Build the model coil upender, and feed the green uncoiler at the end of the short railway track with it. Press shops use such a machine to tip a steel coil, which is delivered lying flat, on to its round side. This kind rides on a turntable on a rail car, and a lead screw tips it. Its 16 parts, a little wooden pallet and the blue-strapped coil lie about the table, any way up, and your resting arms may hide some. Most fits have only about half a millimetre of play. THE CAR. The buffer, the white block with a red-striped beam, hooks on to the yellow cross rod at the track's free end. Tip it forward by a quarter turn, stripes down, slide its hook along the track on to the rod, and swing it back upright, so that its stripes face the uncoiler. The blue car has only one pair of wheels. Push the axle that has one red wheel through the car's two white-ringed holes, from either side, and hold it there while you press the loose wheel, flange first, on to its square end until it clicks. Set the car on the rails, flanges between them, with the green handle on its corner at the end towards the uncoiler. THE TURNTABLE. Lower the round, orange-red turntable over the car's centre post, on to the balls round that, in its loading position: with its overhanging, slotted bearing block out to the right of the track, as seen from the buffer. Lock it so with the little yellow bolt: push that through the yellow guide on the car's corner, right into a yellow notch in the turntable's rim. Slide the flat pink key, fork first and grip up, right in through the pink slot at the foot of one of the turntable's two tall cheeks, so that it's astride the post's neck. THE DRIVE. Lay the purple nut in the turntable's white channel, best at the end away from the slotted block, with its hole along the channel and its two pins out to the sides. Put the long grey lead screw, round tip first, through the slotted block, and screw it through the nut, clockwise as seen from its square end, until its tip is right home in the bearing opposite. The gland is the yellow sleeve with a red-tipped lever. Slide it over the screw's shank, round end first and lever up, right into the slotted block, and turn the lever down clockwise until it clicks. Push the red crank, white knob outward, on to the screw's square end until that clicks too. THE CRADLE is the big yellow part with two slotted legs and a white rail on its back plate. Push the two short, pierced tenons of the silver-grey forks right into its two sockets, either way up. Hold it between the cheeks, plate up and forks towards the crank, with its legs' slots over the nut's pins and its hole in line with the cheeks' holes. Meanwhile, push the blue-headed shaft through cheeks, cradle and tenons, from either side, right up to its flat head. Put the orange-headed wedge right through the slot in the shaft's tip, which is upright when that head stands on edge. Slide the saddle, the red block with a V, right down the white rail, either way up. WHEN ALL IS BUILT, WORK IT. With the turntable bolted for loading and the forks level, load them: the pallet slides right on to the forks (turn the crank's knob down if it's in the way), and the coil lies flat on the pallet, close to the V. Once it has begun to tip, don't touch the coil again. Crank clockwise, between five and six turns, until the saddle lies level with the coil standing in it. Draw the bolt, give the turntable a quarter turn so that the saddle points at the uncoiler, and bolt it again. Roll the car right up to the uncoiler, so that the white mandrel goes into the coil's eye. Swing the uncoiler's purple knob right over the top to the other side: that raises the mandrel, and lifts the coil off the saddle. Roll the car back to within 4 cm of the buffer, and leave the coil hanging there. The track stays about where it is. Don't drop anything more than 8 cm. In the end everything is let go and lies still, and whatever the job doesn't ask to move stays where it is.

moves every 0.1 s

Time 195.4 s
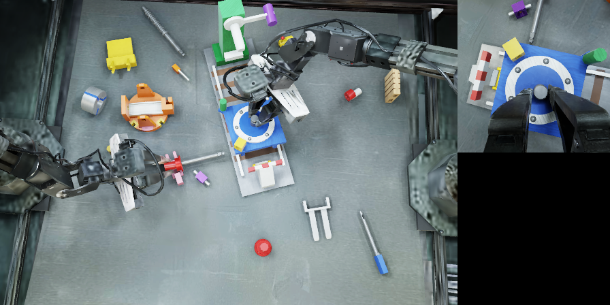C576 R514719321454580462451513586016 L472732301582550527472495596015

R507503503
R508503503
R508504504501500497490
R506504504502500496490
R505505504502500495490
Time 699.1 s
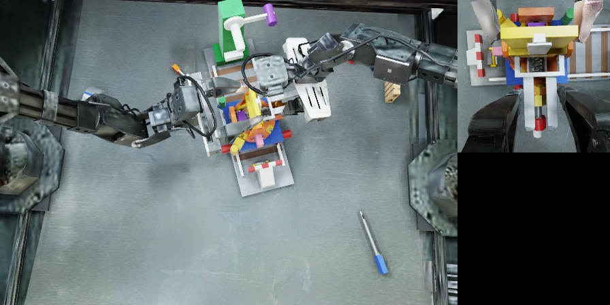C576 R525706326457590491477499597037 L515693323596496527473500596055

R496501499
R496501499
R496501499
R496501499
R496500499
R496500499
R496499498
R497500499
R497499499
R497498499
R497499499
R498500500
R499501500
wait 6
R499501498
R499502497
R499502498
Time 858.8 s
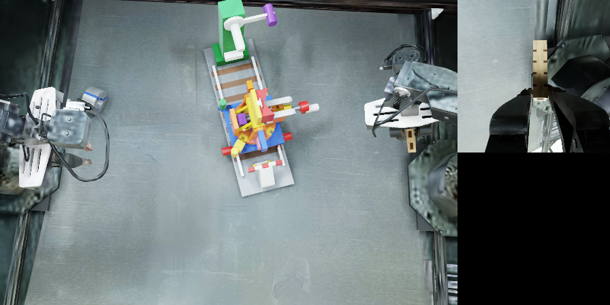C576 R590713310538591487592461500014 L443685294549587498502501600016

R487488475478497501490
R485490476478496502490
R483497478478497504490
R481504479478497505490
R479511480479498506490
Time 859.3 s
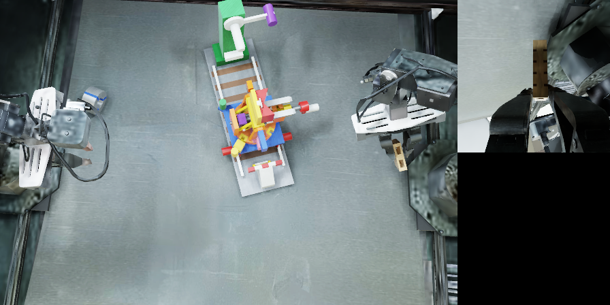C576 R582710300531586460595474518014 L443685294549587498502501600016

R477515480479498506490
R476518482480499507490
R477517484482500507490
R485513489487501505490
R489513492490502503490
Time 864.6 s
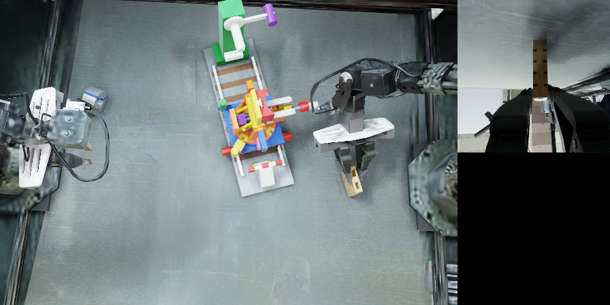C576 R565726292515571431598501522014 L443685294549587498502501600016

hold
R502500500
R502501499499499499527
R502501499500499499527
R501501500500500499522
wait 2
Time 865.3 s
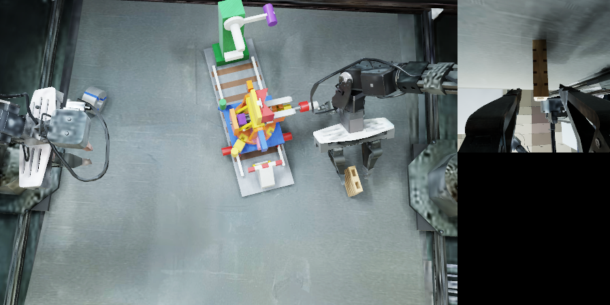C576 R566726292515571432598500522041 L443685294549587498502501600016

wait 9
R500489508
R498478517
R502466522500500501524
R508460522501500502524
R518458513501500502514
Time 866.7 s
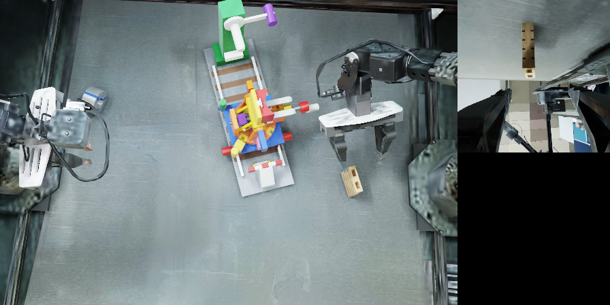C576 R568716298517570431597499523064 L443685294549587498502501600016

R525459507501499502500
R527466500501495501500
R527474495501492501500
R521484493501487501500
R515490494502484501500
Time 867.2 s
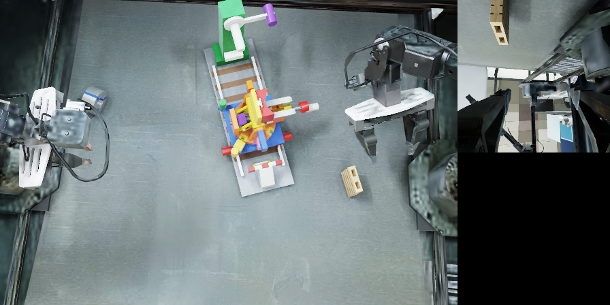C576 R578704297523572434594500533065 L443685294549587498502501600016

R509496494501480501500
R505499495501478501500
R502499498501477502500
R500500499502477502500
R499500499501477501500
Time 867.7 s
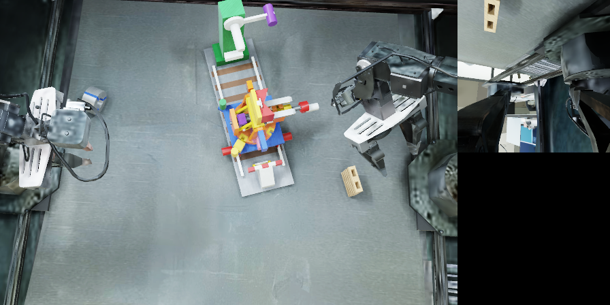C576 R580703295542573446579500561065 L443685294549587498502501600016

R498500499501477501500
R497499499501477501500
R497499499501477501500
R496499499500477500500
R495499500500477500500
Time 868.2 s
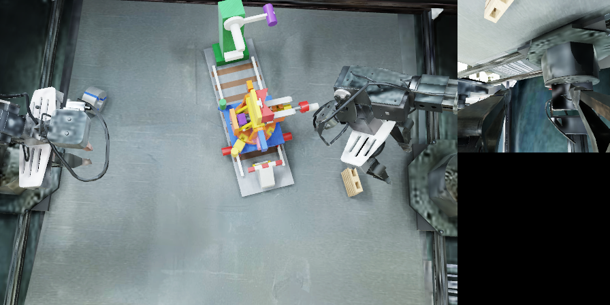C576 R580703294557573463554500584065 L443685294549587498502501600016

R494499500500477500500
R494498499500477500500
R493498498501477500500
R492498498501477500500
R492498497500477500500
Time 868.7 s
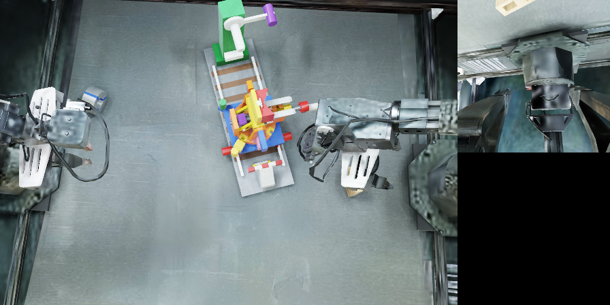C576 R578703293567573485523499597065 L443685294549587498502501600016

R491497497500477500500
R490497497500477499500
R490497496500477499500
R487499496501478499500
R483501495501480499500
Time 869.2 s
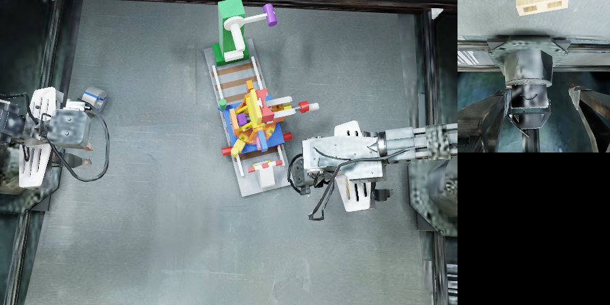C576 R574703292570571508490498599065 L443685294549587498502501600016

R476509496500484499500
R470517496500488500500
R471522498500493500500
R476523499500496501500
R481520500
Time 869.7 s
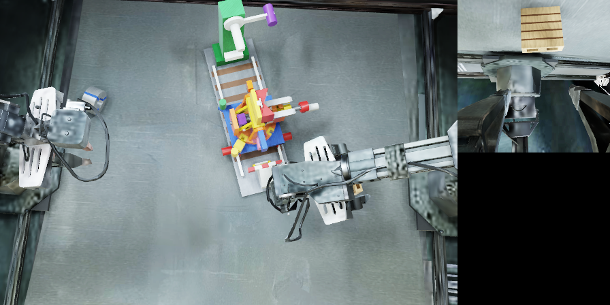C576 R565711291569570517478498598065 L443685294549587498502501600016

R485515500
R490513500
R494511501
R496509501
R497508502
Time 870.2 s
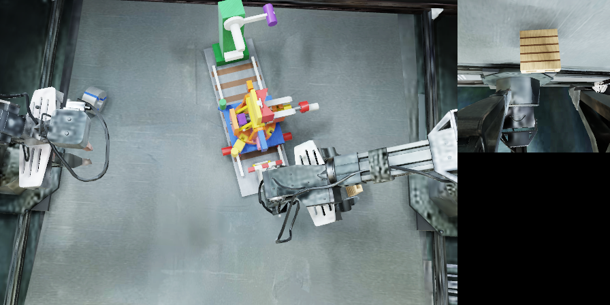C576 R562717291569570518477498597065 L443685294549587498502501600016

R498508502
R499509502
R500508502
R501505502
R500502502
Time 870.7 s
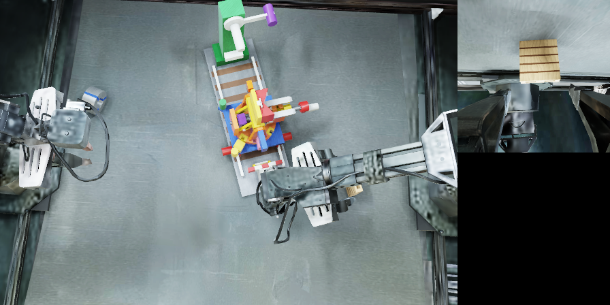C576 R561720291568571518477498597065 L443685294549587498502501600016

R501501502
hold
hold
R501499502
R500499502
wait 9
R504503501
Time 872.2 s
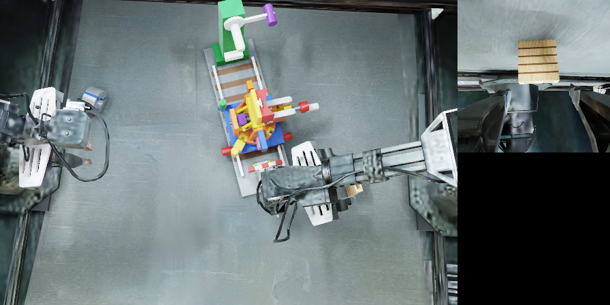C576 R561720292569571518477498597065 L443685294549587498502501600016

R508507501500499501500
R509509502
R509509502
R508508502
R507508502
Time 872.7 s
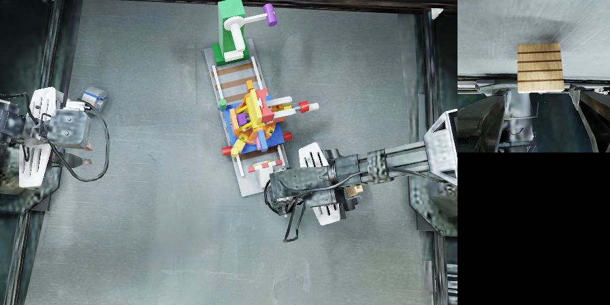C576 R565724292568571518476498597065 L443685294549587498502501600016

R506507502
R504503502
R503503501
R503504501
R504506502
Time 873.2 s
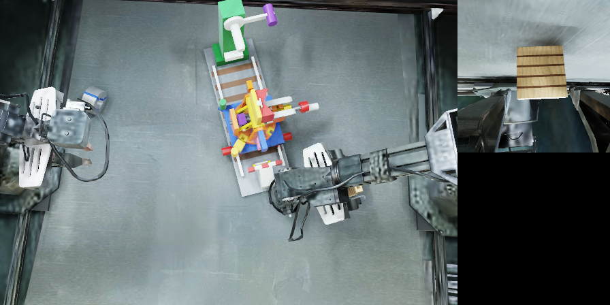C576 R568726293568571518476498597065 L443685294549587498502501600016

R504505502
R503503501
hold
hold
hold
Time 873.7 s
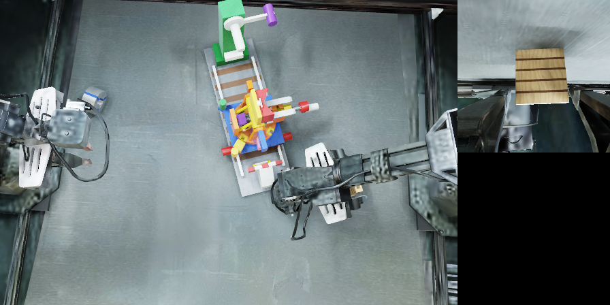C576 R569728293568571518476498597065 L443685294549587498502501600016

R499500500500500501460
R499500500500500501460
R499500500500500501460
R499499500500500500460
R499500500500500500460
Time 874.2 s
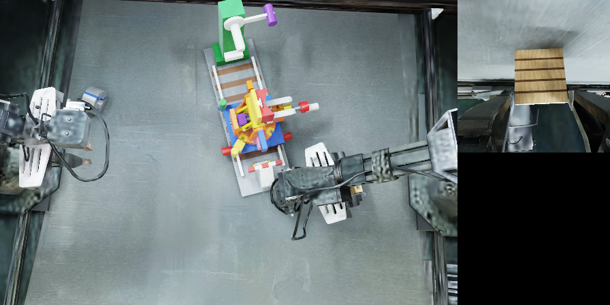C576 R569728293567572518476498597053 L443685294549587498502501600016

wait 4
R500488500498500500490
R501476500497501500490
R503472501494502502490
R503474501491503503490
R503481501486505505490
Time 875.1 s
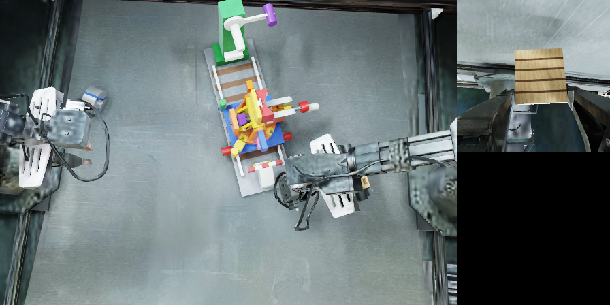C576 R570719294566574511477506597053 L443685294549587498502501600016

R505487501483505505490
R506492501482506507490
R506494500481506508490
R504495499481506510490
R503495499482506511490
